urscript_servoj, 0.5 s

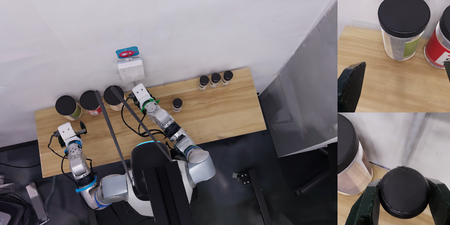R joints -44 6 18 15 13 52 -14, 374 18 117, 72 29 -62, 38 -92 1, 40. L joints -3 27 30 -25 -31 62 3, 281 308 154, 81 16 -57, 19 -98 0, 79. Camera -51 -25 1507, 22 -5 -97, -21 -98 0
servoj([-0.7722, 0.0987, 0.3063, 0.2703, 0.2270, 0.9027, -0.2472]) # right
rq_move(126) # right
servoj([-0.0548, 0.4710, 0.5173, -0.4449, -0.5473, 1.0763, 0.0495]) # left
rq_move(2) # left

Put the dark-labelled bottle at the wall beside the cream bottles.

servoj([-0.6780, 0.0469, 0.1693, 0.1582, 0.2325, 0.9229, -0.3295]) # right
rq_move(255) # right
rq_move(0) # left
